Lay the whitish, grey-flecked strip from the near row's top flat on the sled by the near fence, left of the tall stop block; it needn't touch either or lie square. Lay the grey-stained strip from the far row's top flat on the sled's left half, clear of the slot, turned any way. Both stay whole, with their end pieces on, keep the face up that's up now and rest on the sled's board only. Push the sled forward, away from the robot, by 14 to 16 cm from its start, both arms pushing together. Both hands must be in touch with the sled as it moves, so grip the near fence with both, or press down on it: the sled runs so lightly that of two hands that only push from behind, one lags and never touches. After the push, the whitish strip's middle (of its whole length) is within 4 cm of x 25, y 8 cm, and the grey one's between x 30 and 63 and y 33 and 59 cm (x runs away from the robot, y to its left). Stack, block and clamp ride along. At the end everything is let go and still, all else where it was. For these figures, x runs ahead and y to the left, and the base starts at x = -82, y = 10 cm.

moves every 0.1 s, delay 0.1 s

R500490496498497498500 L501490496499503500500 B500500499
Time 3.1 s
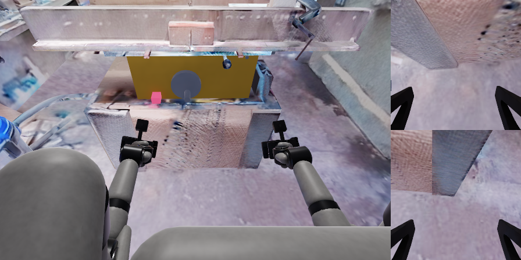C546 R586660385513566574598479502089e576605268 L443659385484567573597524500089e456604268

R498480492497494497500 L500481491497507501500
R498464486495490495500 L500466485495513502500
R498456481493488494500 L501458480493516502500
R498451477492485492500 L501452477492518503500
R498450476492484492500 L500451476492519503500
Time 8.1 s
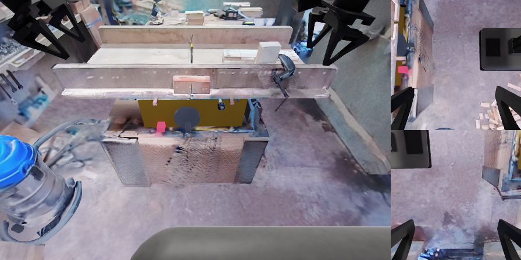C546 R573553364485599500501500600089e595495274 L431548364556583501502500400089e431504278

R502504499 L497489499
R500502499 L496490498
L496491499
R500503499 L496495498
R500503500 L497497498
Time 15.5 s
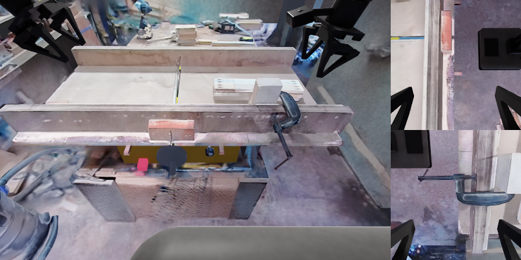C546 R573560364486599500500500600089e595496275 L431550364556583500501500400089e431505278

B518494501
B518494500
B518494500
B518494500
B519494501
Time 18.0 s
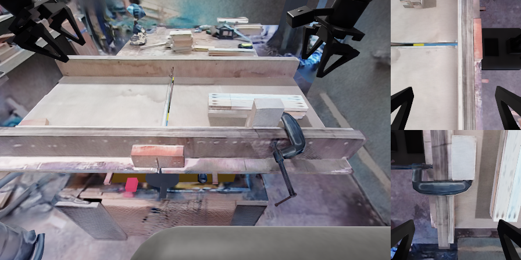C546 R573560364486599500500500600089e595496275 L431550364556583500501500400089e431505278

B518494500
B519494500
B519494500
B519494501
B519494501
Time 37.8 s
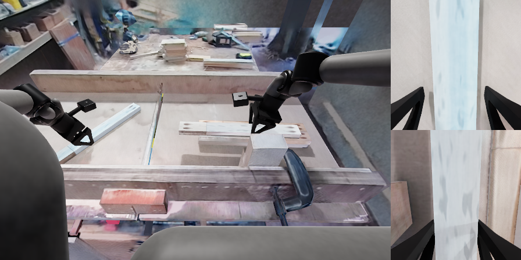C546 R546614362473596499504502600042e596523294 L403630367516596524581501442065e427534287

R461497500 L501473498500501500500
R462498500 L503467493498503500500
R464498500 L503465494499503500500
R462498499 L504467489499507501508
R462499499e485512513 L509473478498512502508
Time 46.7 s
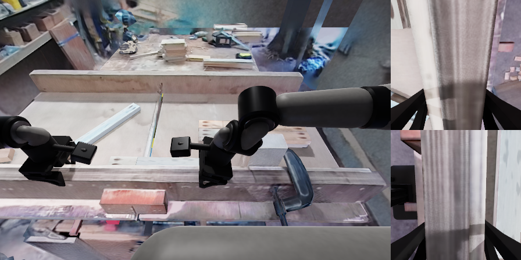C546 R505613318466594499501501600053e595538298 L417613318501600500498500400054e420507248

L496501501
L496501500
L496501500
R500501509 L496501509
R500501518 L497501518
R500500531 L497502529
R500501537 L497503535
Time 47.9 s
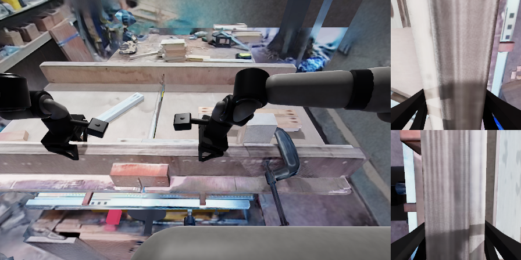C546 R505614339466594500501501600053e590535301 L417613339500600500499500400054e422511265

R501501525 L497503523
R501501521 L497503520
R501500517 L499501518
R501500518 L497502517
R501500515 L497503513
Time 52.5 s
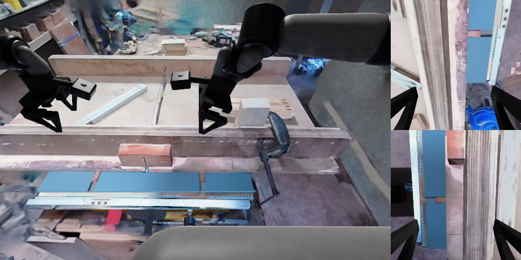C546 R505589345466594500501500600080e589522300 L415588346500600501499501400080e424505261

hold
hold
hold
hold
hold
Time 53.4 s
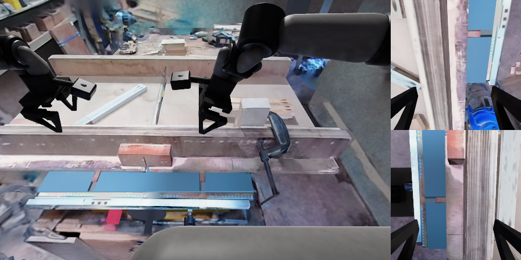C546 R505589345466594500501500600080e589522300 L416588346500600501499501400080e424505261

done
